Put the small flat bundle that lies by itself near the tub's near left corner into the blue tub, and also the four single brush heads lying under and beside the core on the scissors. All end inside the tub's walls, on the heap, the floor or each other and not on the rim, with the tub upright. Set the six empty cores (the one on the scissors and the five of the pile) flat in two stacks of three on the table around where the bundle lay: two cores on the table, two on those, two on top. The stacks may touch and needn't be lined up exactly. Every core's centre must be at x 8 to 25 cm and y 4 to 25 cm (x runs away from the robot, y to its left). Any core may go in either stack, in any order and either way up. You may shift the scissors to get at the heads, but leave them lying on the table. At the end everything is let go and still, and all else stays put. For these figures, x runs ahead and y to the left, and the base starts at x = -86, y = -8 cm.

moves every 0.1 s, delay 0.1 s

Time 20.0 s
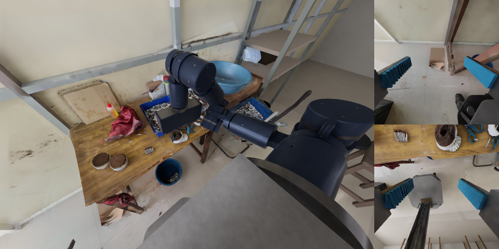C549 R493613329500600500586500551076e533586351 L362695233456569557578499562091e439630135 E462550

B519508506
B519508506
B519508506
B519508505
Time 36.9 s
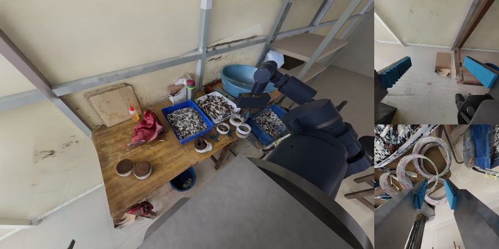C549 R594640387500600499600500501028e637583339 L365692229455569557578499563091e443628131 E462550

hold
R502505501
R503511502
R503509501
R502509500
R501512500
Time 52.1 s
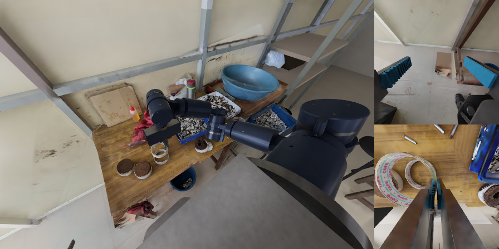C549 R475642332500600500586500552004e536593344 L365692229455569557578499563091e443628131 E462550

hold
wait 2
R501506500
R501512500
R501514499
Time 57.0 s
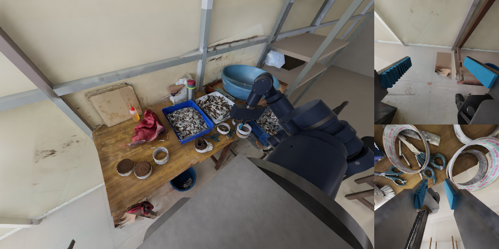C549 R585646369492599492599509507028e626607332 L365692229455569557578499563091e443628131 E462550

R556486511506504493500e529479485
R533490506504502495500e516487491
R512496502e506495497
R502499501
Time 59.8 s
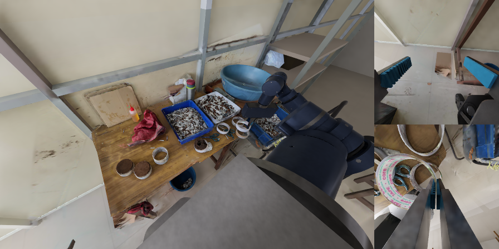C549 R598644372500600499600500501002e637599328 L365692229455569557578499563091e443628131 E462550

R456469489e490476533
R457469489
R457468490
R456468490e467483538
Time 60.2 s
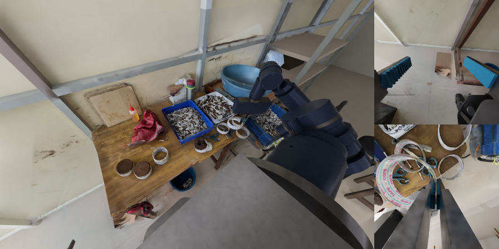C549 R580631367500600499600500501002e628593342 L365692229455569557578499563091e443628131 E462550

R455469490e465478536
R456468490
R455468489
R474482494e476484517
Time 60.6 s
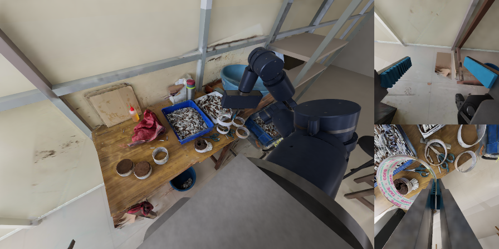C549 R561618362500600500600500501002e612587356 L365692229455569557578499563091e443628131 E462550

R493495499e499490504
hold
hold
hold
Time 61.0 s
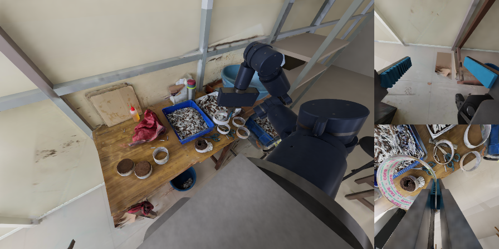C549 R557615361500600500600500502002e606583360 L365692229455569557578499563091e443628131 E462550

R495501500499499500498e497501501
R482505500498497501498e486504504
R466511499497495502498e473508506
R450517497496493502498e461510507
R437521493495491501498e449511506
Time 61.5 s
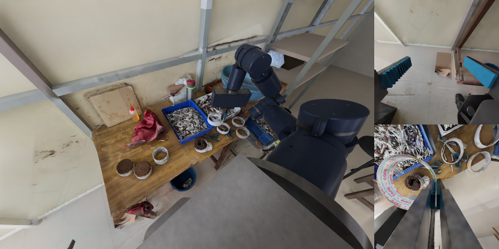C549 R547618360499600497600502507002e598585361 L365692229455569557578499563091e443628131 E462550

R428524487496489501498e440512503
R423526482497488501498e435513497
R421527476499487500498e432511491
R422527470501486500498e432509485
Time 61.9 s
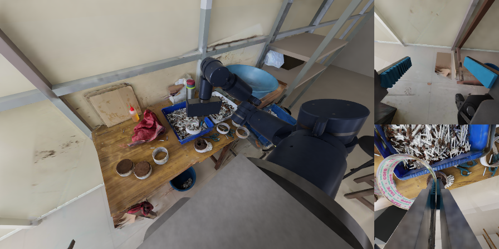C549 R516629354499600491597503523002e573590360 L365692229455569557578499563091e443628131 E462550

R427525467503486500498e435507479
R434521466505486500499e441504475
R442517467505487501499e449502474
R453513470505489501499e459500476
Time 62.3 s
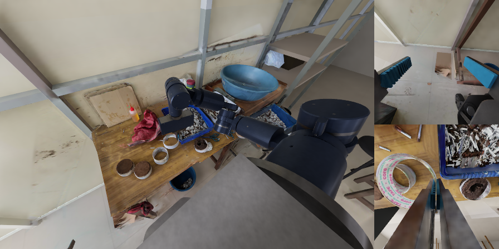C549 R487639340500600496590501543002e548593352 L365692229455569557578499563091e443628131 E462550

R466509477505492501499e470499481
R480504486503495501499e483499488
R493501495e494500495
hold
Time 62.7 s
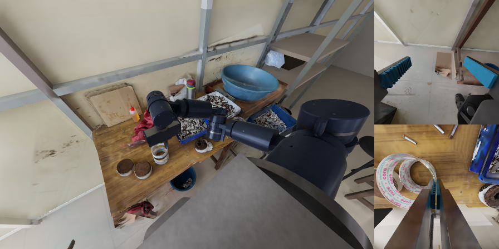C549 R475642332499600502586500552002e536593344 L365692229455569557578499563091e443628131 E462550

hold
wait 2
R500506500
R500512500501500500499
R500514500
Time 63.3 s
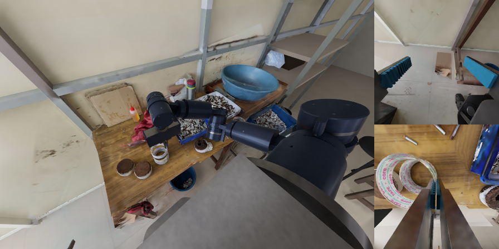C549 R475644332499600502585500552002e537594344 L365692229455569557578499563091e443628131 E462550

R500510500501500501498e501515490
R500506500e500515489
R501505499
R500502500500500500526
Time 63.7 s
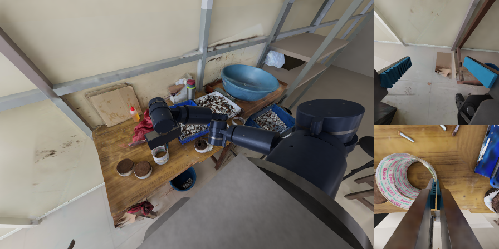C549 R475648332498600503585500552002e537598341 L365692229455569557578499563091e443628131 E462550

R500500500500500500526
R500500500500500500513
hold
hold
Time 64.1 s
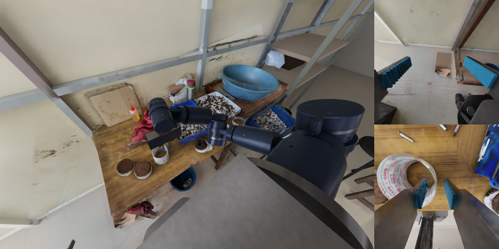C549 R475648332498600503585500552028e538598341 L365692229455569557578499563091e443628131 E462550

hold
R504486500
R507473499
R522470499499500499500
R538471500e513504508
R543472501e517503510
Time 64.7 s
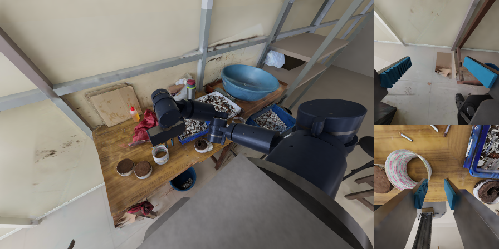C549 R482638332499600503585500552028e538597343 L365692229455569557578499563091e443628131 E462550

R543473500499500499500
R543472501498500499500
R543472501e519488520
R524484500e514488516
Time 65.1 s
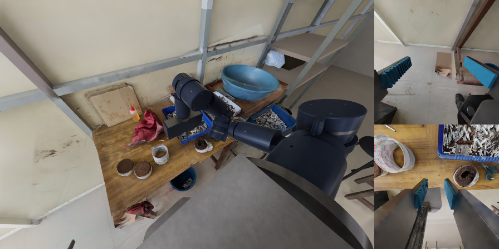C549 R500626332500600501586500552028e544597347 L365692229455569557578499563091e443628131 E462550

R506496501
hold
hold
hold
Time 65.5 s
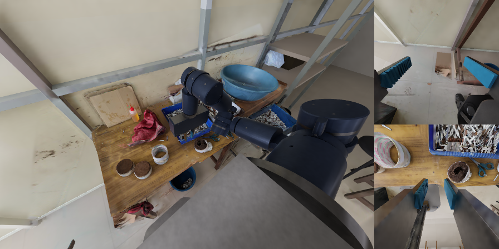C549 R504623333500600501586500552028e548595351 L365692229455569557578499563091e443628131 E462550

R502502501498501500500e504503500
R507508504495503501500e514512500
R515517509491505503500e530523498
R525526514488508505500e545532495
R536532520487511505500e558536490
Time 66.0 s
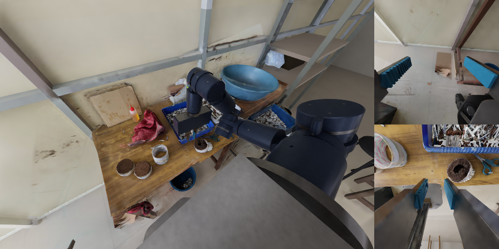C549 R508628335496600491588507547028e557601350 L365692229455569557578499563091e443628131 E462550

R549536526488514505500e569535484
R564538531491516504500e578530477
R579537534495518501500e583521471
R592532534499518499500e583510467
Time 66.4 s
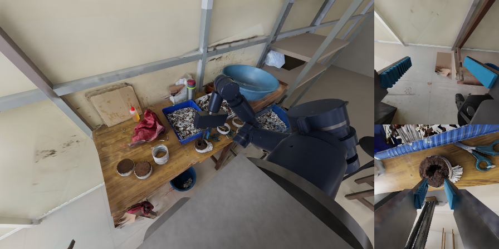C549 R531643347486596478594520527028e586614343 L365692229455569557578499563091e443628131 E462550

R602524533504516496500e581499464
R607513531507513493500e575488466
R604502528509510491500e566480469
R595493524509508490500e555475473
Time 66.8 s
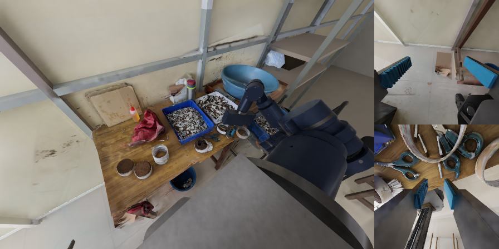C549 R573652362488598487599513508028e619614330 L365692229455569557578499563091e443628131 E462550

R579487518508505491500e542475479
R558485513507503492500e530480485
R534490508504502495500e517487492
R513496503e506495497
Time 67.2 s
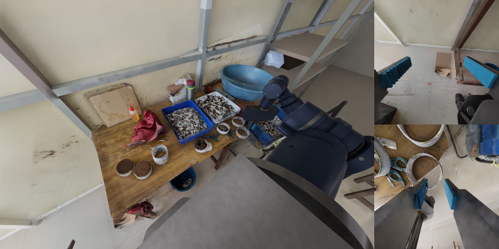C549 R602647370499600499600501502028e635605322 L365692229455569557578499563091e443628131 E462550

R503499500
hold
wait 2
R500506501
R500512501
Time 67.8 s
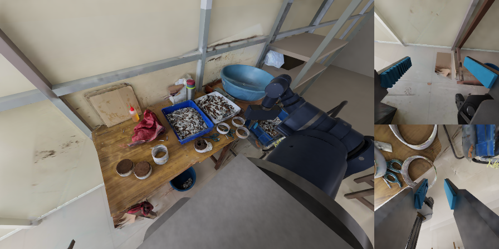C549 R604647370499600499600501501028e637604321 L365692229455569557578499563091e443628131 E462550

R500514501
R500511500e506496494
R500511500e506496494
R500513500
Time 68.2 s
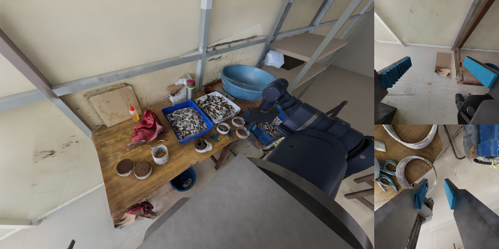C549 R604652371499600500600501501028e637605319 L365692229455569557578499563091e443628131 E462550

R500514500
R500514500
R500514500
R500514500
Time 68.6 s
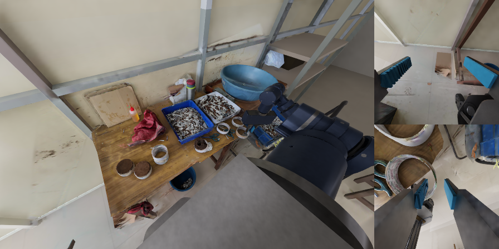C549 R604658371499600500600501501028e637606317 L365692229455569557578499563091e443628131 E462550

R500508500
R500502500500500500472
R500500500500500500472
R500500500500500500490
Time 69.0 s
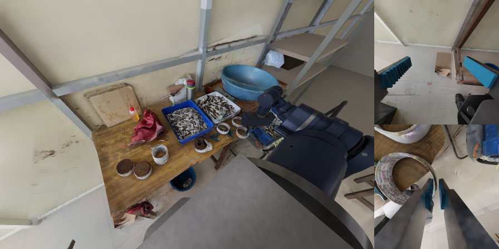C549 R604661371499600500600501501006e637607316 L365692229455569557578499563091e443628131 E462550

hold
hold
hold
R497485498
R494471496
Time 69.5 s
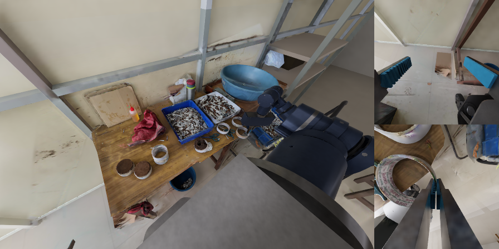C549 R604660370499600499600501501002e637607317 L365692229455569557578499563091e443628131 E462550

R479467488
R466469480
R462470477
R462470477e498480528
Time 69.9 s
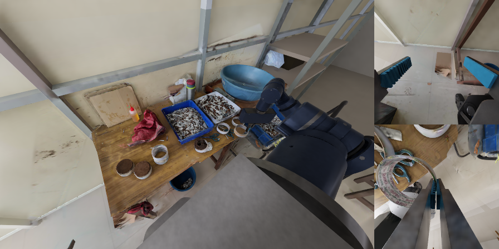C549 R594647364500600499600500501002e635605323 L365692229455569557578499563091e443628131 E462550

R461469478e499472532
R463469477
R462469478
R461469478e472475544
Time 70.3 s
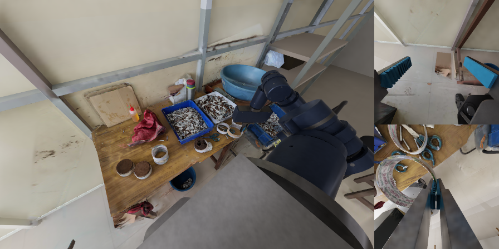C549 R578634353500600499600500500002e629597338 L365692229455569557578499563091e443628131 E462550

R461469478e467469545
R462468478
R461468478
R461468478e444465537
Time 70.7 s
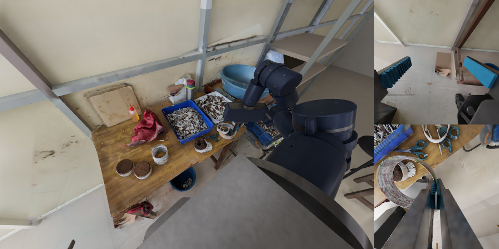C549 R561621343500600499600500500002e612588355 L365692229455569557578499563091e443628131 E462550

R477482488e469475520
R494495498
hold
hold
